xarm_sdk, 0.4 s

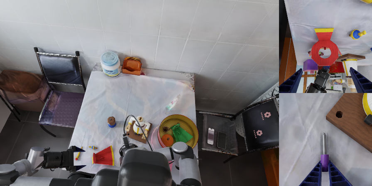R 288 78 17, 47 21 -86, 42 -91 1, 13. L 170 337 105, 22 -67 -71, 95 31 0, 84. Camera 28 0 1264, 49 3 -87, 11 -99 2
right.set_servo_cartesian([288.3, 78.2, 17.2, 179.6, -31.0, 25.3])
right.set_gripper_position(110)
left.set_servo_cartesian([169.7, 336.6, 105.4, 179.8, 44.8, 107.7])
left.set_gripper_position(694)

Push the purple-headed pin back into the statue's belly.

right.set_servo_cartesian([300.7, 70.0, 68.0, 185.0, -33.9, 11.9])
right.set_gripper_position(0)
left.set_servo_cartesian([169.7, 336.6, 105.5, 179.8, 44.8, 107.7])
left.set_gripper_position(703)
